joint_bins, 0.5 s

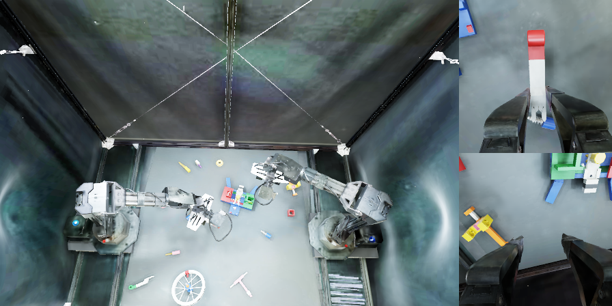R joints -34 0 16 0 72 -107, 200 -176 162, 2 1 -100, 27 96 2, 41. L joints 11 8 25 -12 44 43, 48 81 65, -11 -22 -97, -90 43 1, 16. Camera -202 5 1269, 43 -2 -90, 2 -100 3

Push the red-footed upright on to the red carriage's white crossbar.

109 103 161 129 120 109 179 163 128 118 123 140 152 0
